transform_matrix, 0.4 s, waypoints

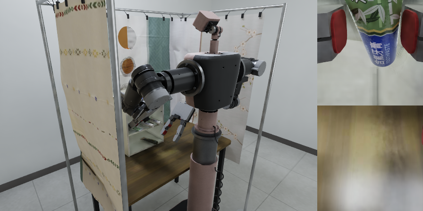R 298 9 124, 0 66 -75, 100 1 1, 106. L 494 178 188, 69 18 -71, -25 97 0, 54. Camera -596 848 805, 72 -60 -34, -64 -77 0
right matrix: -0.008 1.000 0.000 0.298 0.755 0.006 0.656 0.009 0.656 0.005 -0.755 0.124; gripper: 0.106
left matrix: -0.684 -0.249 0.686 0.494 -0.174 0.969 0.178 0.178 -0.709 0.002 -0.705 0.188; gripper: 0.054

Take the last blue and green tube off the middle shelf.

right matrix: -0.007 1.000 -0.001 0.298 0.754 0.005 0.656 0.009 0.656 0.004 -0.754 0.124
left matrix: -0.684 -0.249 0.686 0.493 -0.174 0.968 0.179 0.182 -0.709 0.003 -0.706 0.187; gripper: 0.056
